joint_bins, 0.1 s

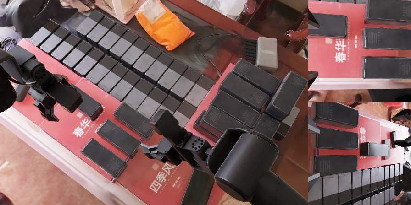R joints -50 -21 60 -107 -51 63 1, 424 116 198, 25 66 -71, 93 -36 0, 63. L joints -71 69 -80 -86 1 -5 -78, 445 382 195, -6 -16 -99, -94 35 0, 69. Camera 207 55 994, 37 10 -92, 25 -97 0

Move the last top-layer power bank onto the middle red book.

done
